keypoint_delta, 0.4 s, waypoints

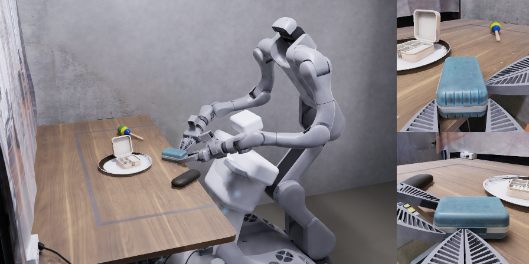R -87 811 1916, -41 37 -83, -90 0 44, 0. L -71 816 1849, -80 42 42, 46 0 89, 70. Camera 834, 0 34 94, 100 0 0

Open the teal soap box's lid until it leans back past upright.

R498500497501501500501501500 L500501500482500463519500535
